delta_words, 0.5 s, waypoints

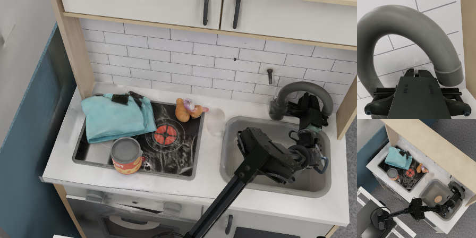R 294 825 591, 19 3 98, 94 27 -19, 8. Camera 951, 0 84 55, 100 0 0

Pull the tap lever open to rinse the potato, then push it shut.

R left 5 down 3 near 26 cw 1 close 8
